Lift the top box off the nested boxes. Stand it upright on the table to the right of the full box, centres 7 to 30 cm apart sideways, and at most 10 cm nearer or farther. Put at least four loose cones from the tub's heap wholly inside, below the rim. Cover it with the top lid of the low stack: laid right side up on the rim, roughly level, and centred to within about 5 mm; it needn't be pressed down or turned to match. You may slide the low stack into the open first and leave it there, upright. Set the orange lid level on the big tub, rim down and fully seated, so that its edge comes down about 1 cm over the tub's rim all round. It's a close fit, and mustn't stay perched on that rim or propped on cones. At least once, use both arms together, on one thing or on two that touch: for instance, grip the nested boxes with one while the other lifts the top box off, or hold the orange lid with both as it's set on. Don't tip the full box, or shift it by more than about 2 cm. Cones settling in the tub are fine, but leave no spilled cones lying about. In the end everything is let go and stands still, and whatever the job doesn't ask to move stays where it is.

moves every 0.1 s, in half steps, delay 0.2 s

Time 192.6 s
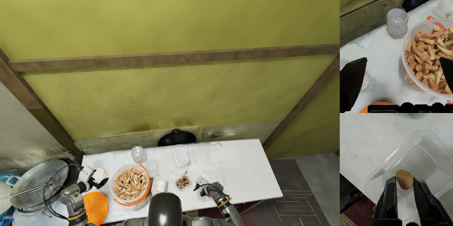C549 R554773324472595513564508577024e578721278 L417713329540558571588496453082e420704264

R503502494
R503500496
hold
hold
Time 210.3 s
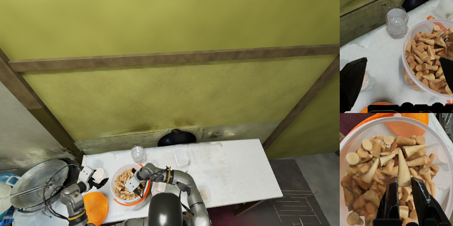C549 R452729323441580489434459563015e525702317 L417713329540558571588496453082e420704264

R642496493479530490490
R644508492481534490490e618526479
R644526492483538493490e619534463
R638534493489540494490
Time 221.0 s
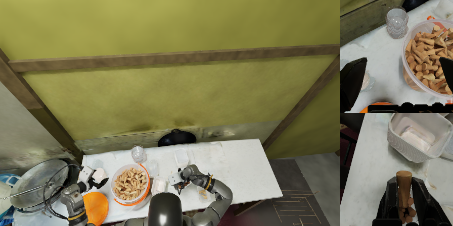C549 R513746327454589493466490593015e570708303 L417713329540558571588496453082e420704264

R621558486482546501490
R622556490482546501490
R617548495484542501490
R608540500486538499490e509506463
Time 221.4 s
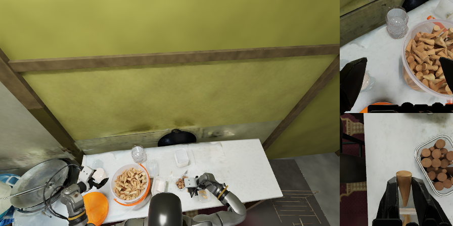C549 R535759323454589493494505600015e580708288 L417713329540558571588496453082e420704264

R579540500492528501490e502518476
R555542502496518499490
R528544503498508498490
R516548499
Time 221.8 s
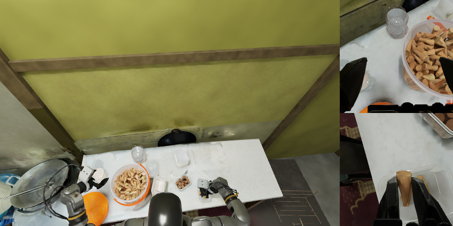C549 R552767322453588495515514598015e581709281 L417713329540558571588496453082e420704264

R509536494
R509518494
R507504495500500500517
R503502494500500500517
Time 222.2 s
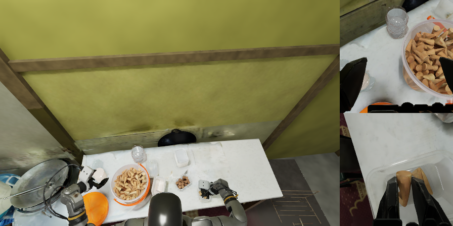C549 R554774322453588496517514597015e580713282 L417713329540558571588496453082e420704264

R503502494498500500514
R501502492
R503502494
R503502496
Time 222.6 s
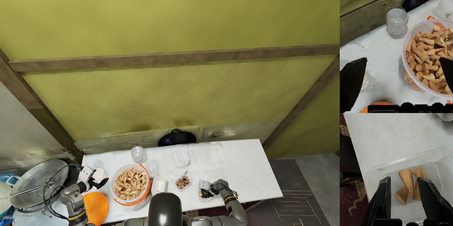C549 R554774322453588496517513598030e580713281 L417713329540558571588496453082e420704264

hold
hold
hold
hold
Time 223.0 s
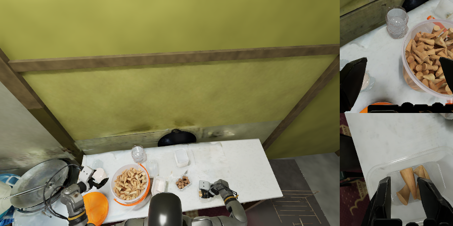C549 R554774322453588495517514597030e580713281 L417713329540558571588496453082e420704265

hold
L525500521501500496500
L550502540499500492500
L590508565497504483500
L613516580493504480500
L628526587489502480500
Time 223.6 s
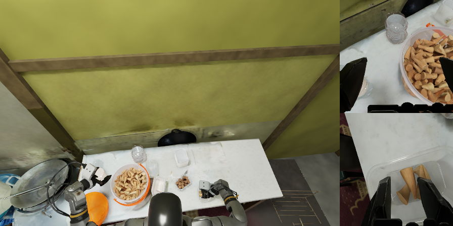C549 R554775322454588495517514597030e580713281 L421712334541555572588495453082e420704267

L631540585485500483500
L630554581480498486500
L628560580479498490500e528522603
L626578576472494495500e546534612
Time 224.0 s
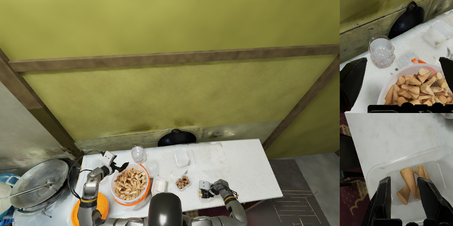C549 R554774322454588495517514597030e580713281 L442711351547549573587488453082e421704280

L618578577473490501500
L612582576475484505500
L604584574474480511500
L581596566470470517500
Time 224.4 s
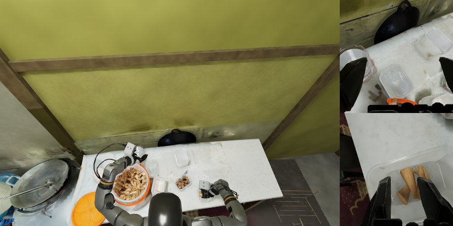C549 R554774322454588495517514597030e580713281 L465722366546556569588479458082e430709299

L562604558468464521500
L521618540465456526500
L493624527464450530500
L468620510466450530500
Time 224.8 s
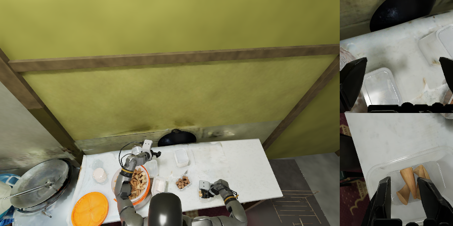C549 R554774322454588495517514597030e580713281 L480740376530572562595480477082e447715312

L455612500468452529500
L452578497477462524500
L462554497484474519500
L477520502494488511500
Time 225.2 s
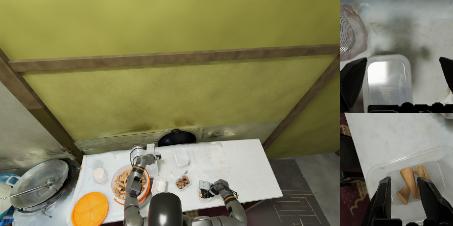C549 R554774322454588495517514597030e580713281 L476763376502588547599493510082e458717316

L495500505501498508500
L504486511505502505500
L508484512506504503500
L508484512506506503500
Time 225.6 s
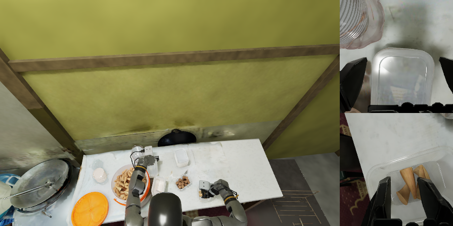C549 R554774322454588495517514597030e580713281 L471770375493591540598499520082e461716317

L510484512506506503500
L506486509506504503500
L503492505
L504494503
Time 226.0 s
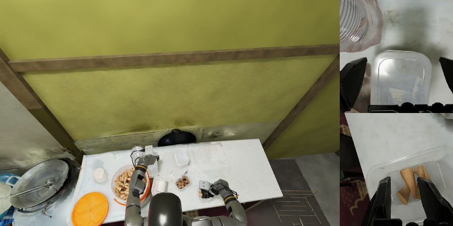C549 R554774322454588495517514597030e580713281 L471768376492590542598500519082e462716317

hold
hold
hold
hold
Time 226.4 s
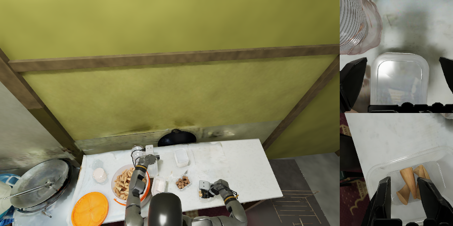C549 R554774322454588495517514597030e580713281 L472767376492590543598500518082e462716317

hold
hold
hold
hold
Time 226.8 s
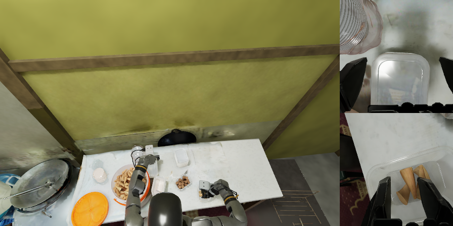C549 R554774322454588495517514597030e580713281 L472767376492590543598500518082e462716317

L498514502502504500500
L495528503504508501500
L493532503504508503500
L490528498501506506500
L495522493
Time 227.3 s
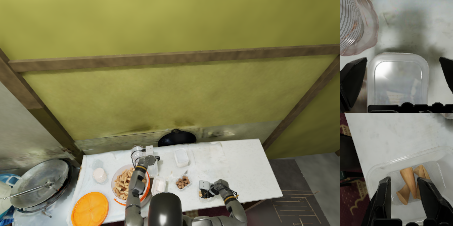C549 R554774322454588495517514597031e580713281 L472770376495589544599498516082e461717316

L500520490497502504500
L501512494
hold
L500504500500500502486
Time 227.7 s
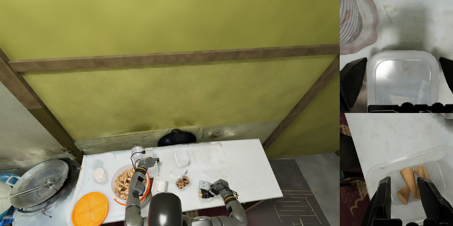C549 R554774322454588495517514597031e580713281 L472774375495590544599499514082e461718316

L498504500500500502486
L498502498499502504490
L498502498499502504491
L500502498500502502491
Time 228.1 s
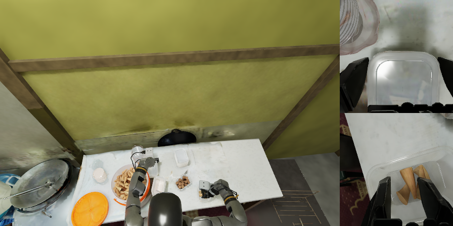C549 R554774322454588495517514597031e580713281 L472774375495590544599499515078e462718316

hold
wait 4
R496478501502500500500 L500488500
R493456505504502501500 L504474503502500500490
R469444523516510511505 L514444515511492496490
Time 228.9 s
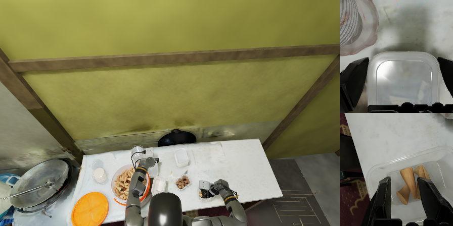C549 R555774322454589495517514598031e580713281 L472774375494589544599500514078e461718316

R446446541527516519505 L523416531523484488490
R421440563540522526509 L531384542531470477490
R409430577548526527507 L530368548536456468490
R396420589553530530514 L531350552542446459490
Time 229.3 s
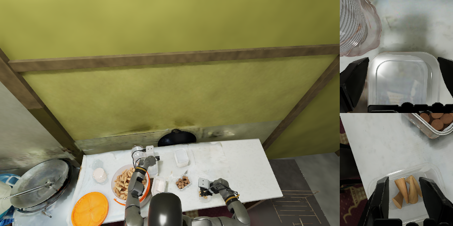C549 R550766326450586507522504598036e581710280 L473766377491587549598500518077e460719316

R389416594557532533510 L535340553545442453490
R391414598557532531517 L528348548545442455490
R394414599556530527512e455574547 L521366540542444459490
R397418597553526524517e438574560 L513404527534456470490
